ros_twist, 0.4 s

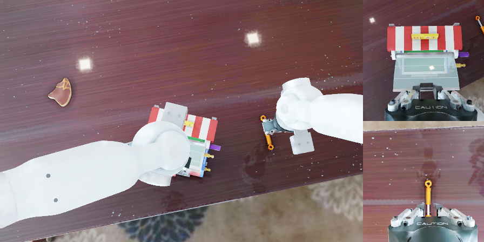R 517 -283 63, 17 -1 -99, 1 100 -1, 20. L 444 10 200, 18 -8 -98, -42 -91 0, 26. Camera 183 38 1148, 35 -7 -93, -19 -98 0

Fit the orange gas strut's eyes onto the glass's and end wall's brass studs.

right_twist: {linear: {x: 0.008, y: 0.000, z: -0.065}, angular: {x: 0.04, y: -0.01, z: 0.00}}
right_gripper: {position: 0.025}
left_twist: {linear: {x: 0.000, y: 0.000, z: 0.000}, angular: {x: 0.00, y: 0.00, z: 0.00}}
left_gripper: {position: 0.016}
